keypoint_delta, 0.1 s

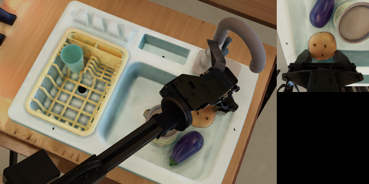R 117 652 206, 8 98 16, -92 1 38, 43. Camera 741, 0 95 32, 100 0 0

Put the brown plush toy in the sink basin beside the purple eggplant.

R498495501498500505507500501
